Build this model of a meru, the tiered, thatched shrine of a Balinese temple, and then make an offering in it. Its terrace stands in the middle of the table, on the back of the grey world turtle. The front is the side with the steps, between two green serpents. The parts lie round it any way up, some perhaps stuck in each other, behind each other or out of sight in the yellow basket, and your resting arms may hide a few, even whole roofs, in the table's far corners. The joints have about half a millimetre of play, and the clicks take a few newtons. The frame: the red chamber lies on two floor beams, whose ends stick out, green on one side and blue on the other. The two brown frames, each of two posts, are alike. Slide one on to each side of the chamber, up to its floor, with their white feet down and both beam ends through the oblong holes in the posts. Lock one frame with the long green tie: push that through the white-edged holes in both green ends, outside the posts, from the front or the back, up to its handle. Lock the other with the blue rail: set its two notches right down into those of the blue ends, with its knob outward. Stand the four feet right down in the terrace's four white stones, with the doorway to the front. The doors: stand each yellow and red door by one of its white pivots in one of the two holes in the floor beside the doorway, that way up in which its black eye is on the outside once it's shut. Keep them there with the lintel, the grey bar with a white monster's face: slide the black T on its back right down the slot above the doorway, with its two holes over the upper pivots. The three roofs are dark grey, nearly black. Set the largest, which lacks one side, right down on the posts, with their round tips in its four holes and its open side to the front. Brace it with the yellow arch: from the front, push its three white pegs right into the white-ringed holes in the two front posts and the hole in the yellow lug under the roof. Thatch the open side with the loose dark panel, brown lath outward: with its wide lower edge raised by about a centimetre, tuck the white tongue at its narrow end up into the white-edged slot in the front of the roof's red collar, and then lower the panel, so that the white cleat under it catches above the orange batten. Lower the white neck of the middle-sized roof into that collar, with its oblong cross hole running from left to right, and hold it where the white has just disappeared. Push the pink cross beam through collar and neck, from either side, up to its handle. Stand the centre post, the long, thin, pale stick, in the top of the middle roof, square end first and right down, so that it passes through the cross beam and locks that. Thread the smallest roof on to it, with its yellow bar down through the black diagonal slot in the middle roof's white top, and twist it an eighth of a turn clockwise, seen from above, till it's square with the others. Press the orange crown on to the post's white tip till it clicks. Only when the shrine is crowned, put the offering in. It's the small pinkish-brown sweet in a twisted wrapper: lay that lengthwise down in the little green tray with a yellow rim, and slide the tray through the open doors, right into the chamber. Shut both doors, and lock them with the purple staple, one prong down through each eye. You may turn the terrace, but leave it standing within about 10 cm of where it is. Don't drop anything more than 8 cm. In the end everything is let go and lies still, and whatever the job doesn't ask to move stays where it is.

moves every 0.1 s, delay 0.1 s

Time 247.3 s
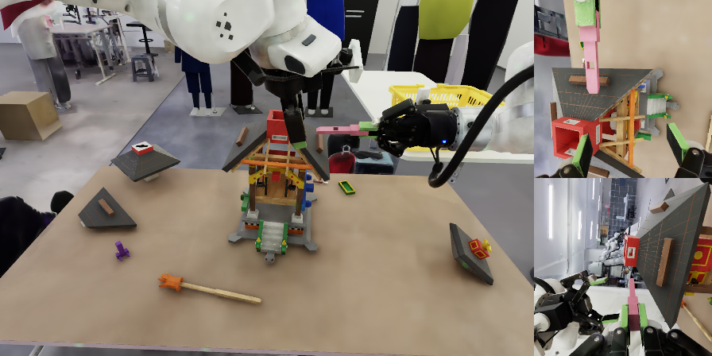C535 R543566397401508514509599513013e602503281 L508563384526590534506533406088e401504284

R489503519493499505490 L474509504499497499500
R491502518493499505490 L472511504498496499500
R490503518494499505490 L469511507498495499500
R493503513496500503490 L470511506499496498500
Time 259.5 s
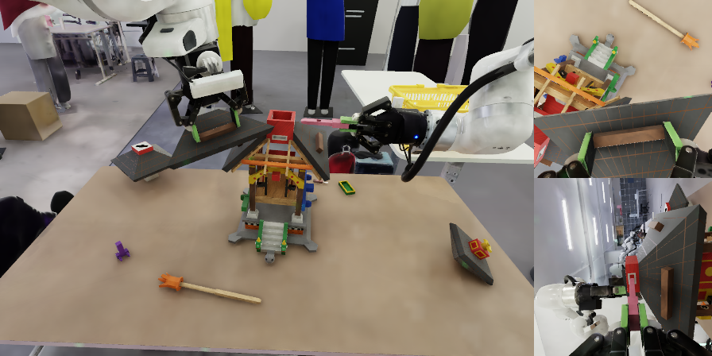C535 R537567407401500512500600500013e602505296 L475565385515599506410516459080e390505286

L526498489501511502490
L527500489501515503490
L521500492501510502490
L521504496501510503490
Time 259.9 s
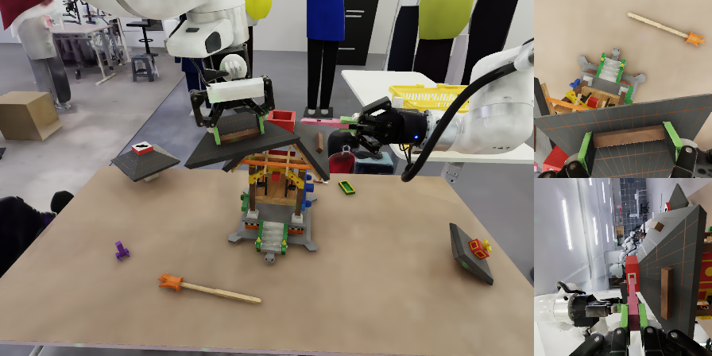C535 R537567407401500512500600500013e602505296 L486566380512599505404513475080e395504289

L521507497502514504490
L528514498503516505490
L525516502503513505490
L512510505501508502490
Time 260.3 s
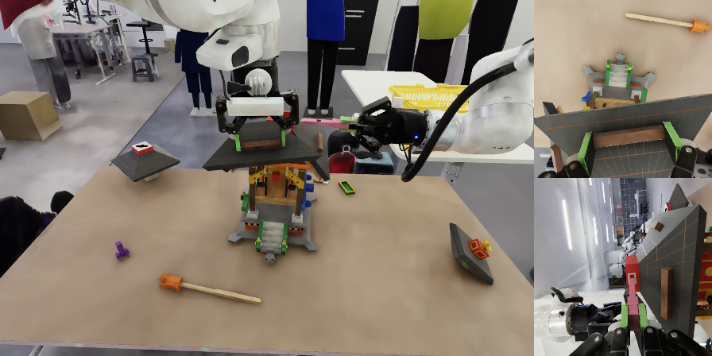C535 R537567407401500512500600500013e602505296 L495571379507599507400507495080e402505291

L508507504501506502490
L508508504502507502490
L509511505502506503490
L508508505501505502490
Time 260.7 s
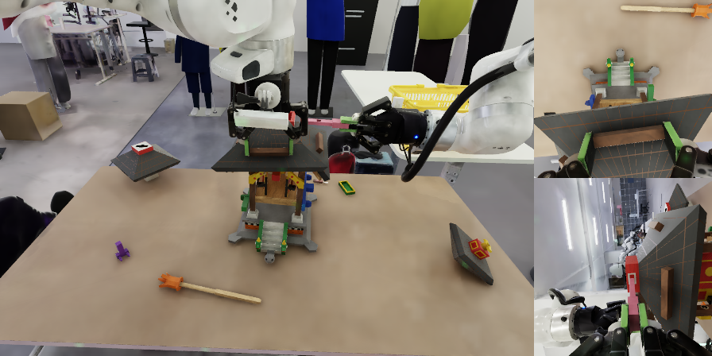C535 R537567407401500512500600500013e602505296 L499575381504599509400504504080e406505293

L505505504501504502490
L504503503501503501490
L504504502501503501490
L504505503500503501490
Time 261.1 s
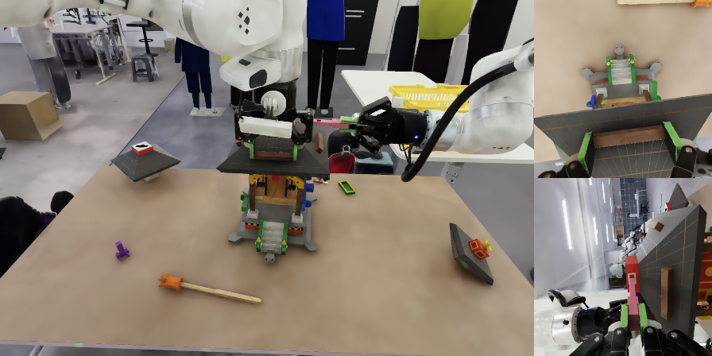C535 R537567407401500512500600500013e602505296 L500576382503599511400502509080e409506294

L504506504501503501490
L504505504501503501490
L502502502
hold
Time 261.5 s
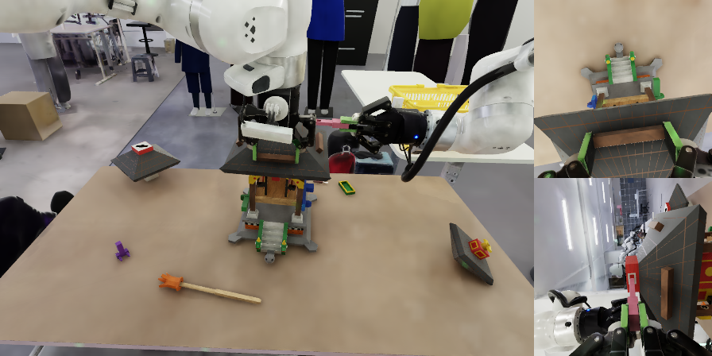C535 R537567407401500512500600500013e602505296 L501578383502599512401501512080e410506295

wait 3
L500501501
L500504502
L500505503
L501505504501500499490
L501504503
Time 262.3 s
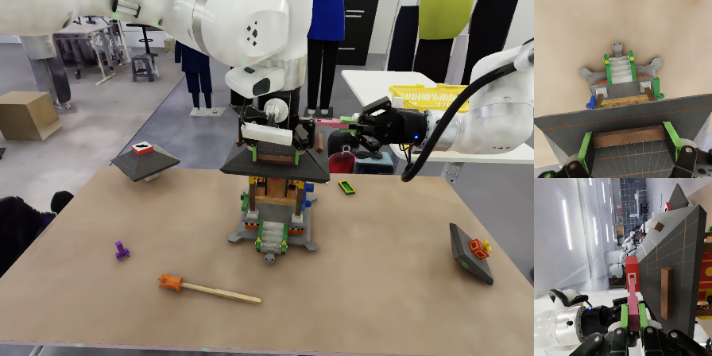C535 R537567407401500512500600500013e602505296 L501580384502599512401500512080e411506295

L500502503
L500500503501500500490
L501498504
L501499504
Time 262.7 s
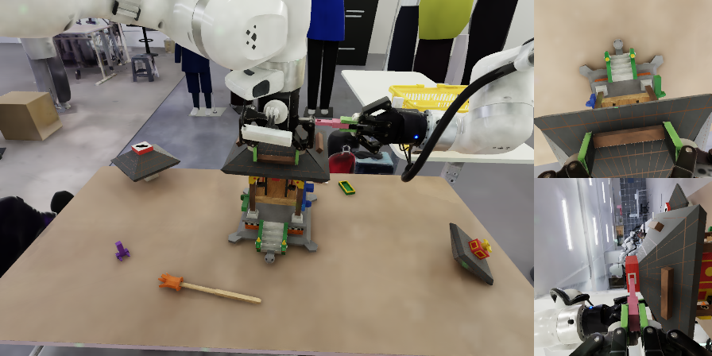C535 R537567407401500512500600500013e602505296 L501580385502599513401501512080e411506295

L500499503
L500498503
L500498502
hold
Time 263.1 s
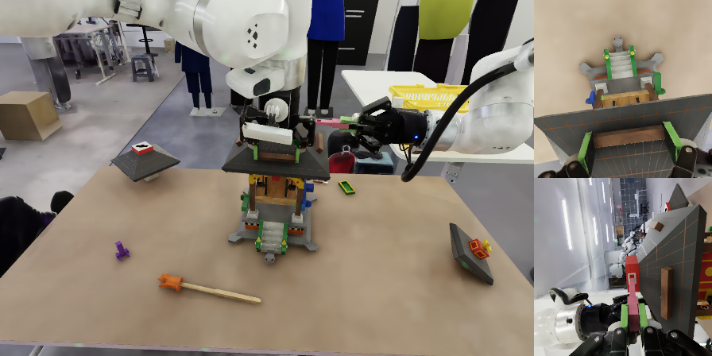C535 R537567407401500512500600500013e602505296 L502580386502599513401501513080e411506296

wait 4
L500500501
hold
L500499502501500500490
L501499502
L500500503503500499490
L500501502504500499490
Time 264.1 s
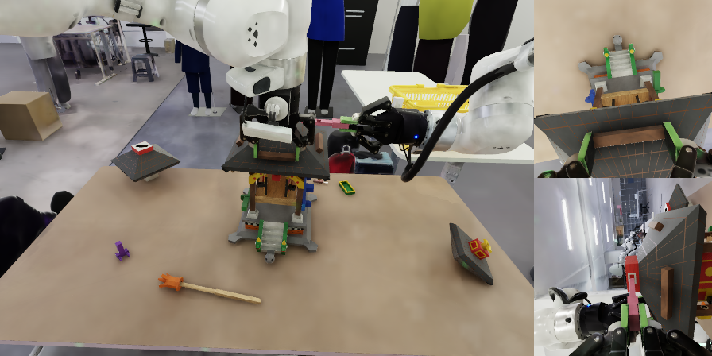C535 R537567407401500512500600500013e602505296 L502579387503599514401501513080e411506296

L500502502505500499490
L500502502504500500490
L500502502504500500490
L500502502504500499490
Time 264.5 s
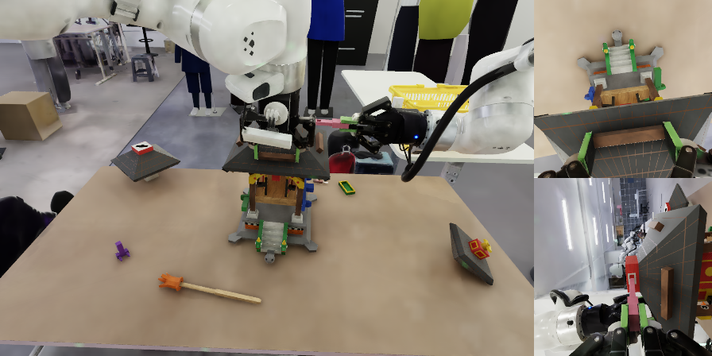C535 R537567407401500512500600500013e602505296 L502580387503598519401501513080e410506295

L500503502505500499490
L499503502505500499490
L500503502504500500490
L500502502
